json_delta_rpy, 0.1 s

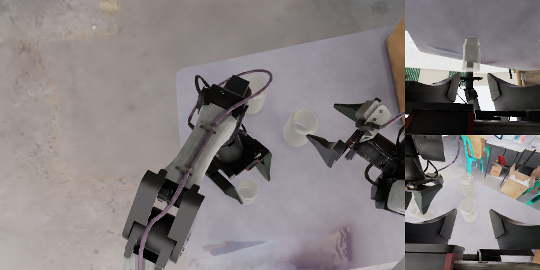R 395 -265 868, 77 62 -15, 63 -77 0, 87. L 293 -92 825, -43 -24 -87, 51 -86 -1, 71. Camera 129 36 1821, 28 -4 -96, -15 -99 0

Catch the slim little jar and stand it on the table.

{"right": {"position": {"x": -0.2, "y": 0.1, "z": 0.4}, "rotation": {"roll": 0.0, "pitch": 0.1, "yaw": 0.3}}, "left": {"position": {"x": -0.5, "y": 0.0, "z": 2.4}, "rotation": {"roll": 0.1, "pitch": 0.2, "yaw": 0.0}, "grip": 0.83}}
